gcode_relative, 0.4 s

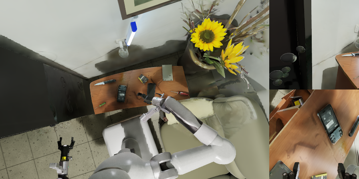R 357 -239 122, 34 48 -81, 72 42 55, 69. L 251 324 127, 92 -26 -28, -27 -96 2, 69. Camera 336 -197 1308, 8 -1 -100, -31 -95 -1

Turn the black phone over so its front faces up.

T1 G91 G1 X2.9 Y9.3 Z-2.7 A0.2 B-0.3 C2.1 S69.4
